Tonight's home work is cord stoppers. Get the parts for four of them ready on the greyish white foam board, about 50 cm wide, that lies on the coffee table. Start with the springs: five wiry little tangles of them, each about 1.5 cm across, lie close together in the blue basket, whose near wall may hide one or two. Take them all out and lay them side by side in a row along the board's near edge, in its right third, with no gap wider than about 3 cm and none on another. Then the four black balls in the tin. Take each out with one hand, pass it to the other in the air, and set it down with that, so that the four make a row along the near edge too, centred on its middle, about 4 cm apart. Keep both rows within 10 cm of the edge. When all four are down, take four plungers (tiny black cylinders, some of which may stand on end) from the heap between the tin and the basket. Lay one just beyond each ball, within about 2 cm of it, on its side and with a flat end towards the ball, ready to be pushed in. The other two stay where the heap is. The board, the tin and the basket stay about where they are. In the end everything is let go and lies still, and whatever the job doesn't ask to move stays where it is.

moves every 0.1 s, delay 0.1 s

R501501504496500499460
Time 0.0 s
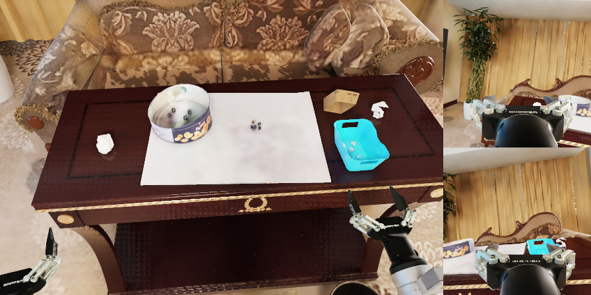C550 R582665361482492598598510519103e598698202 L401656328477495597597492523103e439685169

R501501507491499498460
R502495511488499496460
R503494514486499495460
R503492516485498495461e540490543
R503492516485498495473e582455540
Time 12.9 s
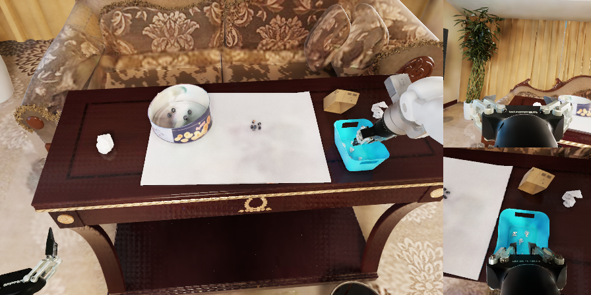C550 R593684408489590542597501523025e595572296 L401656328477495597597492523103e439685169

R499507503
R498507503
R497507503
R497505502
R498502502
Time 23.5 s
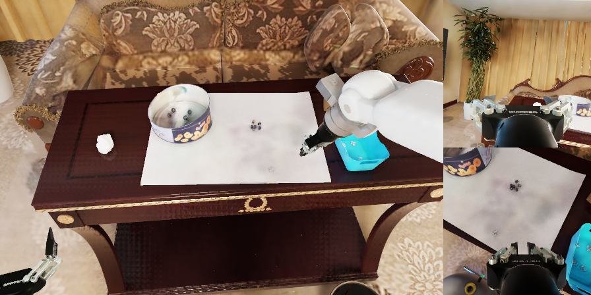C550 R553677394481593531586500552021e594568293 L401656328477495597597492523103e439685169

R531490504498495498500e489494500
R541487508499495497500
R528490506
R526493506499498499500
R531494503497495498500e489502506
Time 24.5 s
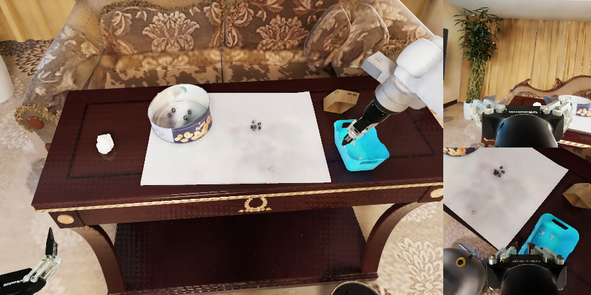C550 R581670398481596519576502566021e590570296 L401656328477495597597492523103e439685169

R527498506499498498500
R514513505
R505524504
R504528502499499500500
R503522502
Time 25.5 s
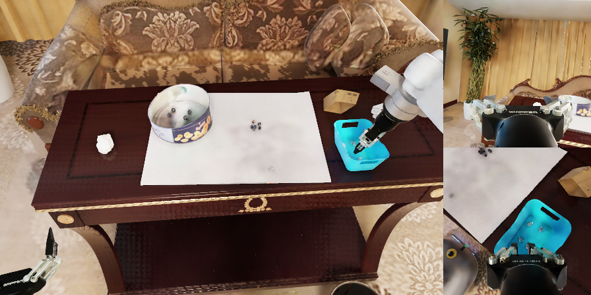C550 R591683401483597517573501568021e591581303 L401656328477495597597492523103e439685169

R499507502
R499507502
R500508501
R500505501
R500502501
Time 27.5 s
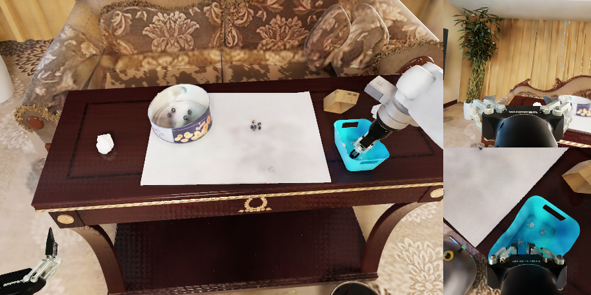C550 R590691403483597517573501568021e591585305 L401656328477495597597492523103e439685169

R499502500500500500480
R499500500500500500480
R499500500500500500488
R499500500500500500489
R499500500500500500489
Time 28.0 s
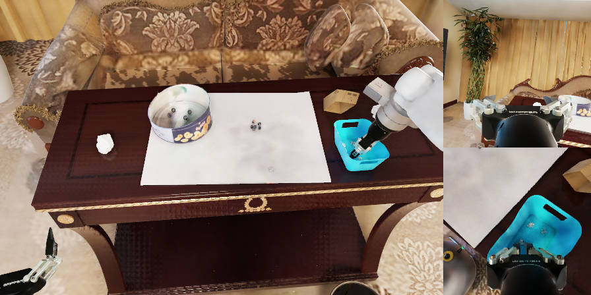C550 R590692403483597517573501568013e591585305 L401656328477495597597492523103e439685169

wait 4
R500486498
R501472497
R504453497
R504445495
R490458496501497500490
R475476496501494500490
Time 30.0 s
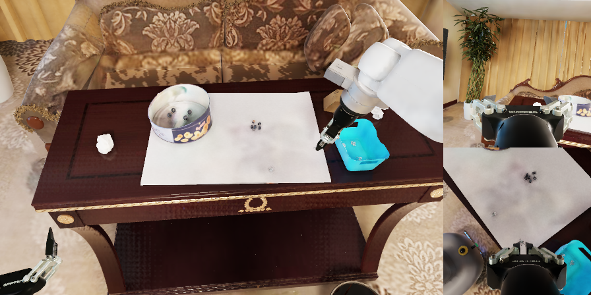C550 R560675396479597513558501582013e579571300 L401656328477495597597492523103e439685169

R472510495500495500490e499504503
R463512495499493501490
R477509496499495500490
R481512496500496500490
R481514497500496500490
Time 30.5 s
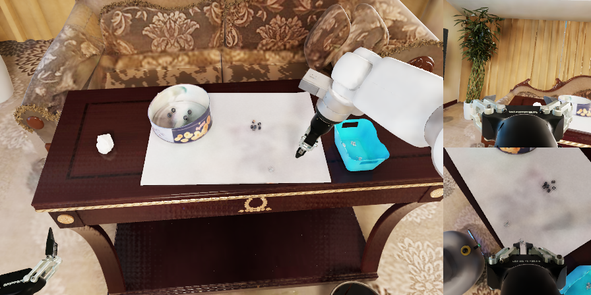C550 R548679394478597512551501586013e577573301 L401656328477495597597492523103e439685169

R477516495499495500490
R481513497499496500490e500508505
R487509498e504507504
R493509500
R499510500
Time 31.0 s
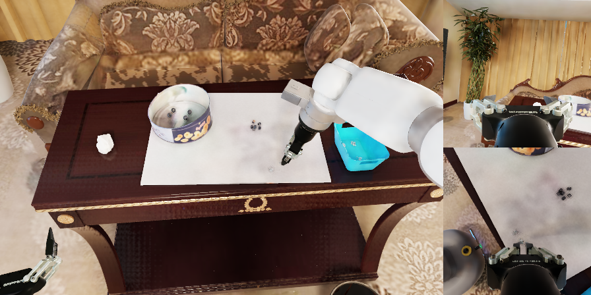C550 R539685392478597510546501589013e575575303 L401656328477495597597492523103e439685169

R501510499
R499509499
R499508500
R499509499
R499508500
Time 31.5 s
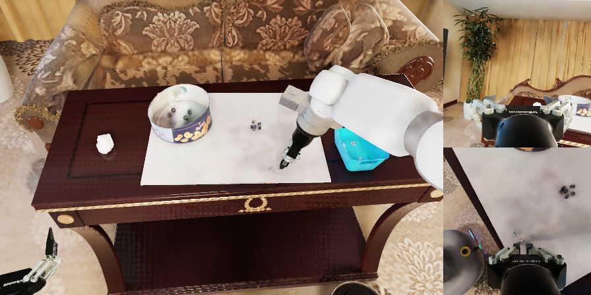C550 R539689392478597510546501589012e576577305 L401656328477495597597492523103e439685169

R499505499e506504501
R500503499500499500514e506503501
R500501500500500500509
R501501500500500500507
hold
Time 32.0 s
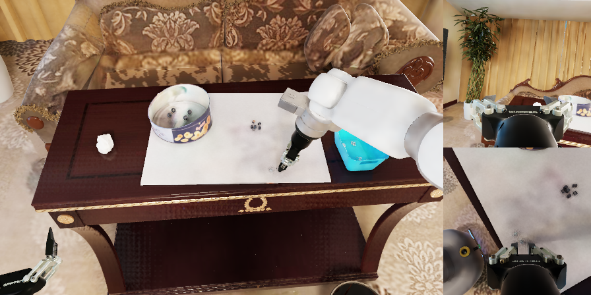C550 R538691392478597510545501589021e577578305 L401656328477495597597492523103e439685169

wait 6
R503487500
R505473500
R518469504502504500500
R529474506503508500500
R535480503502510501500
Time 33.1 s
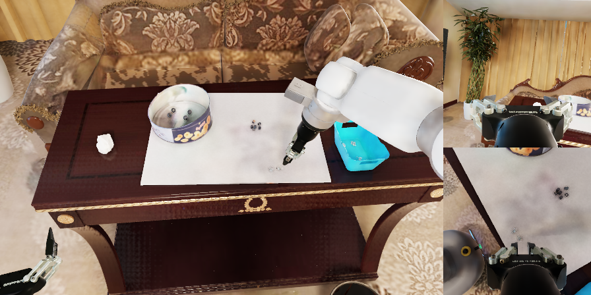C550 R543683392478597511548501588021e579575302 L401656328477495597597492523103e439685169

R521488501501505501500
R522490502501505500500
R528490502501507500500
R537486504502509500500
R525490503501506500500
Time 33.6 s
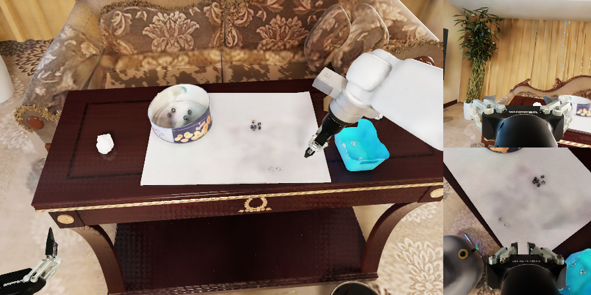C550 R556677394478596516558500581021e586571298 L401656328477495597597492523103e439685169

R523491502501506500500
R529490503502508501500e504492492
R539487504503510501500e505491490
R528492502501506499500
R526493502501505500500
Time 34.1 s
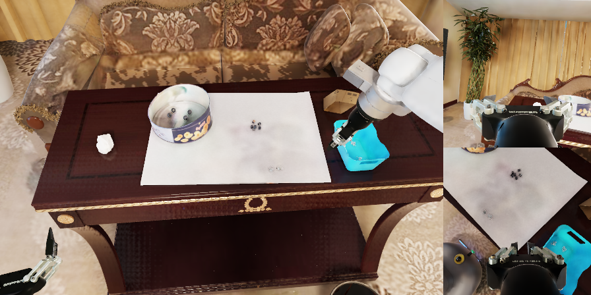C550 R570673396479596521568499573021e591568295 L401656328477495597597492523103e439685169

R530493503502507500500
R540491504502510500500e506496494
R525493503501506500500e496495498
R526496504502506500500
R531497504502508500500
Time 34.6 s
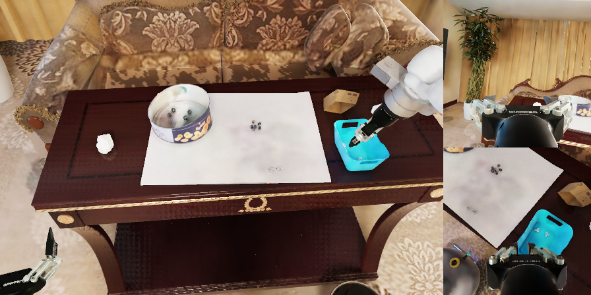C550 R584671397481595525576498565021e593567293 L401656328477495597597492523103e439685169

R540498504502510500500
R525498504502506500500
R512512504499503498500
R505522504497501497500e489512515
R504526503497501497500
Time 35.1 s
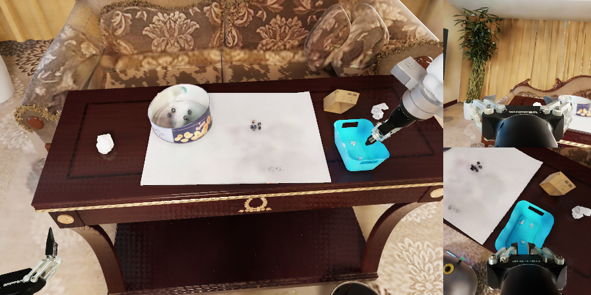C550 R595673399485595528582496557021e596569293 L401656328477495597597492523103e439685169

R506520503497500497500
R505513503498500498500
R502510503499500498500
R501509502
R500508502499501498500
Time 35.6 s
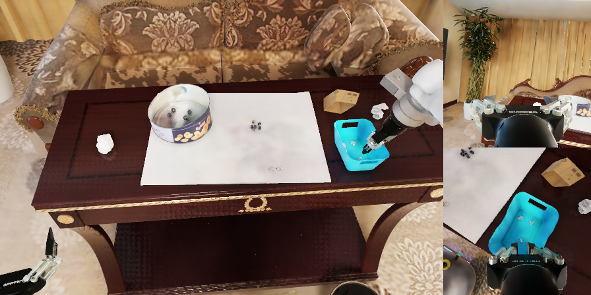C550 R596682400488596524582496557021e593575299 L401656328477495597597492523103e439685169

R500507502
R499506503
R500506503499500499500
R499506503
R499503502
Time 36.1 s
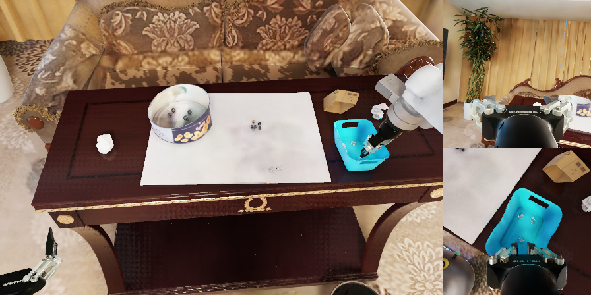C550 R596687400490597522582495557021e592577301 L401656328477495597597492523103e439685169

hold
R500499502
R500499502
R500499502
R500498502
R500498502
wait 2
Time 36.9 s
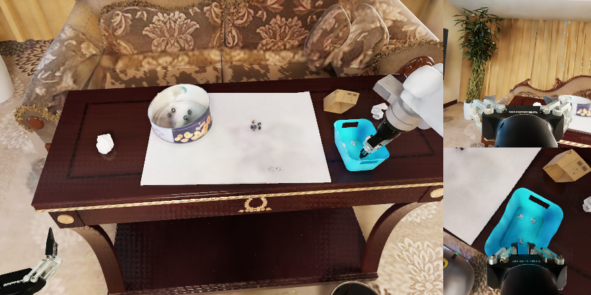C550 R596687401491597522582495557021e591578301 L401656328477495597597492523103e439685169

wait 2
R499504501
R499507501
R499509501
R499506501
R499506501
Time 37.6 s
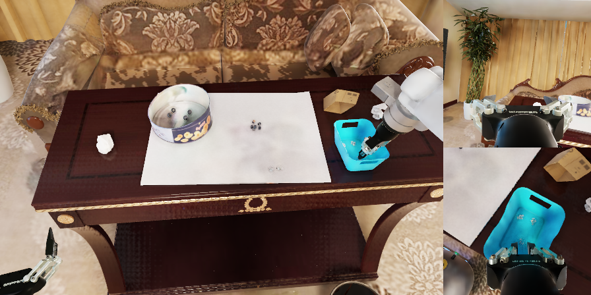C550 R596689401491597522582495557021e591579302 L401656328477495597597492523103e439685169

R499507501
R500508501
R500505501
R500502501500500500480
R500500500500500500480
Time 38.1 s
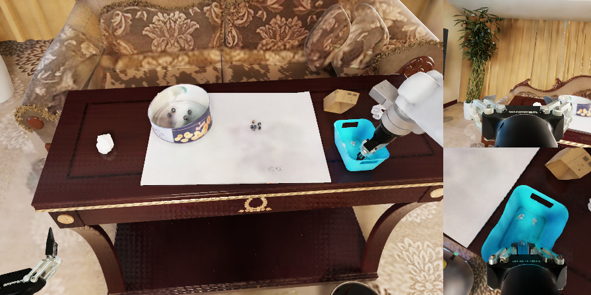C550 R596692402491597522582495557017e591581303 L401656328477495597597492523103e439685169

R500501500500500500488
R500501500500500500492
R500501500500500500492
R500500500500500500492
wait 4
R500487498501500501492
R500473497503500502492
R501455495504500504492
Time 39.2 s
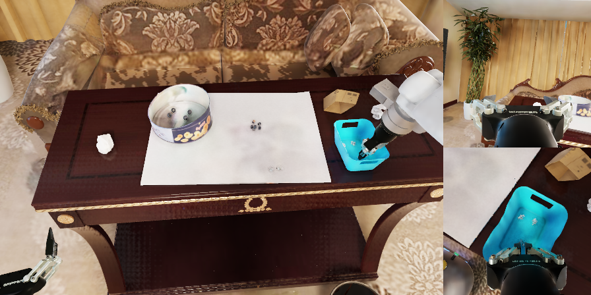C550 R596689402490597523582495557009e592579302 L401656328477495597597492523103e439685169

R502447493505500505492
R489459493503497503492
R475475493501495501492
R468487493500494500492
R467495494500494500492
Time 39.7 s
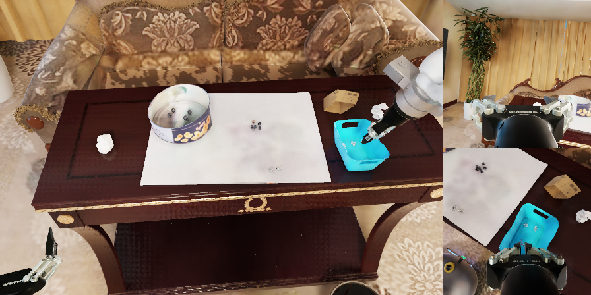C550 R590671399484595527580496560009e593568294 L401656328477495597597492523103e439685169

R466502495499493499492
R462506494498493498492
R476504496499495499492
R477507496499496499492
R473510496499495499492
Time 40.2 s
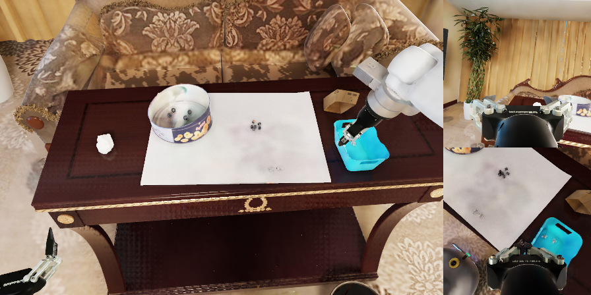C550 R575671397483595525573495568009e586565293 L401656328477495597597492523103e439685169

R462512494498493499492
R477509495498495499492
R478509496499495499492
R472512496499494499492
R464516494498493498492
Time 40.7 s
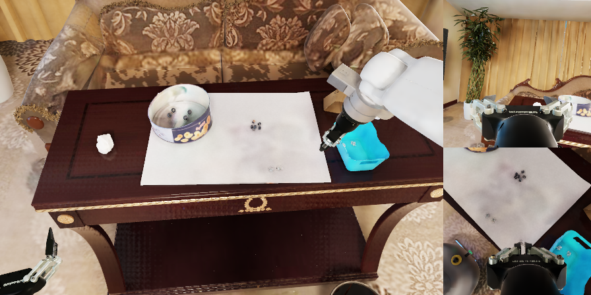C550 R562675395483596522567495574009e581565295 L401656328477495597597492523103e439685169

R478511496498496499492
R482513496499497499492
R482516497499496499492
R477518495498495499492
R483515496499496499492e500508506
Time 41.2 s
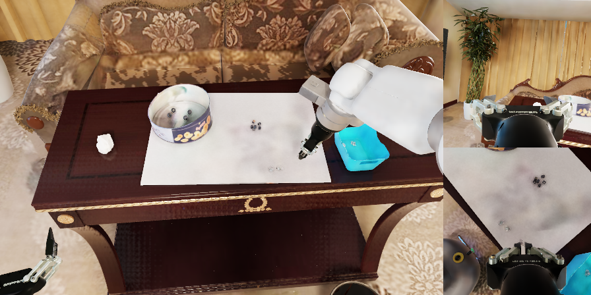C550 R549682393484597519560495580009e575567298 L401656328477495597597492523103e439685169

R489509499e504506504
R493510498
R498512498
R499511497
R499509498
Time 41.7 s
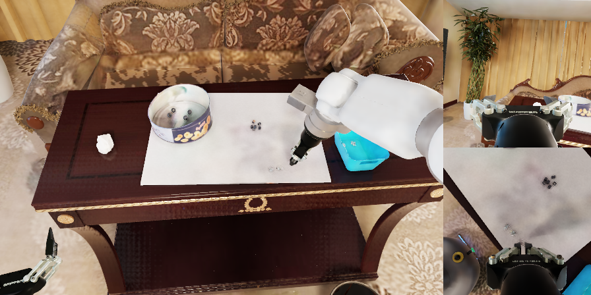C550 R545687392484597519558494581009e574570300 L401656328477495597597492523103e439685169

R499509498
R499509498
R499509498
R499506499e506505503
R499503498499499500514e506504502
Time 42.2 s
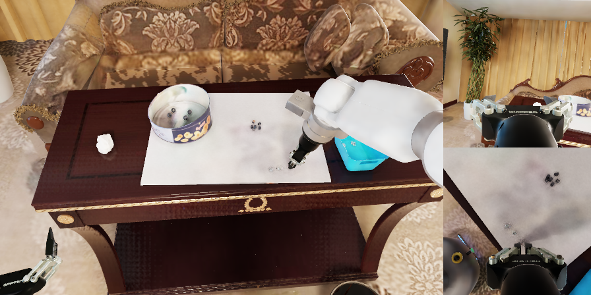C550 R545690392484597519558494581009e575572301 L401656328477495597597492523103e439685169

R500501499499500500513
R500500500500500500510
hold
hold
hold
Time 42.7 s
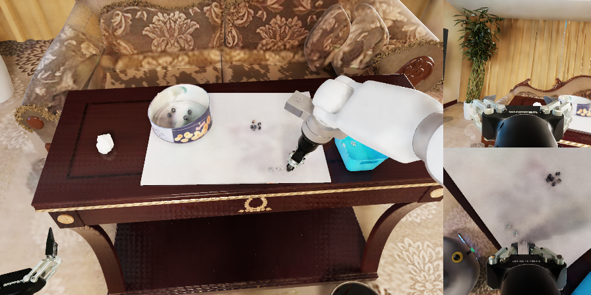C550 R545691392484597518558494582020e576572301 L401656328477495597597492523103e439685169

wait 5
R503486501
R506472502
R525465510501505502505
R542466516502509505505
R547476516503509504500
R539483514503508503500
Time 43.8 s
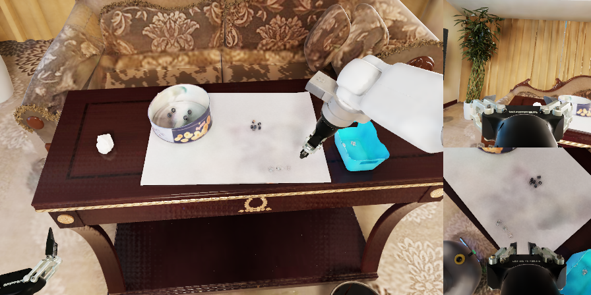C550 R555678396481596520563496577025e581569298 L401656328477495597597492523103e439685169

R533487511501506503500
R524490508501505502500
R526492509501505502500
R529492509501505503500
R538491512502507503500
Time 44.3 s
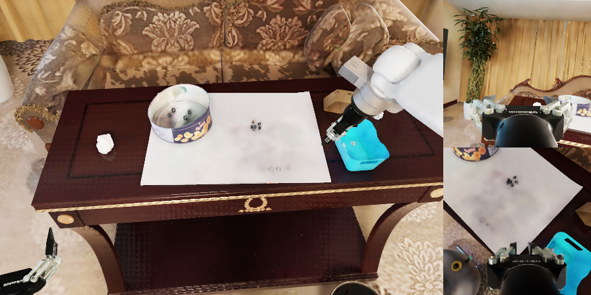C550 R569672401478594525570498571025e588570297 L401656328477495597597492523103e439685169

R526495508501505502500e501503502
R525498508501505502500e500506504
R531500511501506502500
R538501512501507503500
R526501508501505502500
